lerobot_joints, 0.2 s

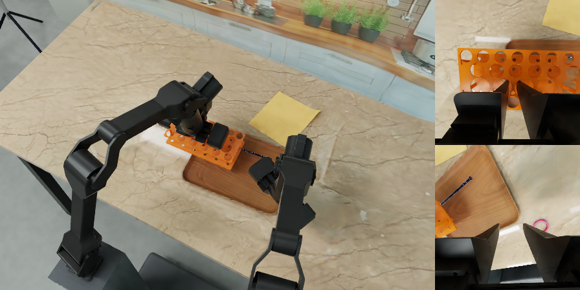R joints 11 100 76 -56 -6 37, 346 -141 88, 16 14 -98, -42 -89 -19, 42. L joints -15 113 95 -58 -5 -16, 420 127 99, 25 1 -97, 2 -100 -1, 10. Camera -89 -191 1036, 46 23 -86, 45 -89 0
{"right_j1.pos": 11.0, "right_j2.pos": 99.7, "right_j3.pos": 76.4, "right_j4.pos": -56.2, "right_j5.pos": -6.0, "right_j6.pos": 37.3, "right_grip.pos": 48, "left_j1.pos": -15.2, "left_j2.pos": 112.9, "left_j3.pos": 95.5, "left_j4.pos": -58.4, "left_j5.pos": -4.7, "left_j6.pos": -16.0, "left_grip.pos": 12}

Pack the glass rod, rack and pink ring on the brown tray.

{"right_j1.pos": 9.5, "right_j2.pos": 89.6, "right_j3.pos": 65.7, "right_j4.pos": -55.2, "right_j5.pos": -1.6, "right_j6.pos": 17.7, "right_grip.pos": 57, "left_j1.pos": -25.0, "left_j2.pos": 114.9, "left_j3.pos": 98.2, "left_j4.pos": -59.9, "left_j5.pos": -6.8, "left_j6.pos": -26.4, "left_grip.pos": 0}
